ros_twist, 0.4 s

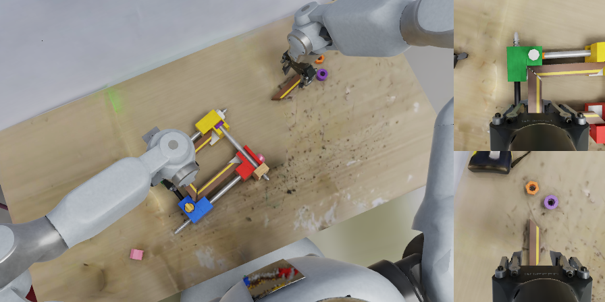R 487 -312 77, 0 1 -100, -95 -32 0, 49. L 356 65 74, 0 0 -100, 25 -97 0, 24. Camera 145 41 1239, 20 -9 -98, -42 -91 0

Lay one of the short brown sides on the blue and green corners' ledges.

right_twist: {linear: {x: 0.000, y: 0.000, z: 0.000}, angular: {x: 0.00, y: 0.00, z: 0.00}}
right_gripper: {position: 0.050}
left_twist: {linear: {x: -0.001, y: 0.006, z: -0.016}, angular: {x: 0.00, y: 0.00, z: 0.00}}
left_gripper: {position: 0.000}
